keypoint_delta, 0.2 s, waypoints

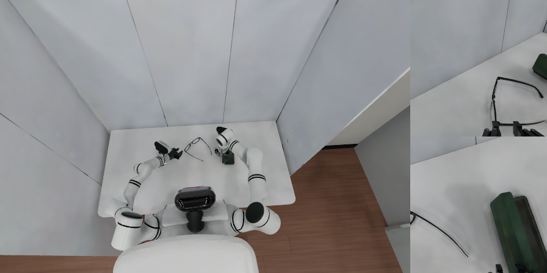R 94 1284 574, 2 99 17, 97 3 -24, 21. L -176 1245 579, 45 66 60, 80 0 -60, 25. Camera 1363, -1 88 48, 100 1 0

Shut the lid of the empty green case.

R496498502495500500504501498 L500500500503500497496500503
